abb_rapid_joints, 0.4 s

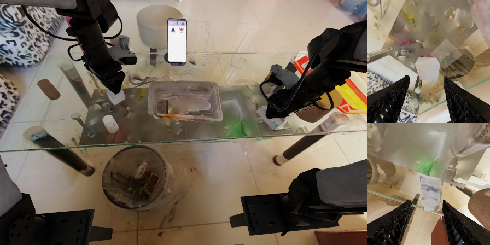R joints -17 86 49 -45 -8 -35, 261 -335 53, 16 9 -98, 32 -95 -3, 60. L joints -16 120 96 -65 0 33, 386 170 65, 0 1 -100, -76 -65 -1, 65. Camera -23 -9 458, 54 -8 -84, -8 -100 4
T_ROB_R: MoveAbsJ [-16.5,86.1,49.3,-45.5,-7.8,-35.2], vmax, fine, tool0;
T_ROB_R: g_MoveTo 60.3;
T_ROB_L: MoveAbsJ [-16.3,120.4,95.8,-65.2,-0.3,32.9], vmax, fine, tool0;
T_ROB_L: g_MoveTo 65.2;

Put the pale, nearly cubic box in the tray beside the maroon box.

T_ROB_R: MoveAbsJ [-16.7,85.3,49.5,-43.5,-8.7,-36.9], vmax, fine, tool0;
T_ROB_R: g_MoveTo 61.3;
T_ROB_L: MoveAbsJ [-16.3,120.4,95.8,-65.2,-0.2,32.9], vmax, fine, tool0;
T_ROB_L: g_MoveTo 65.9;
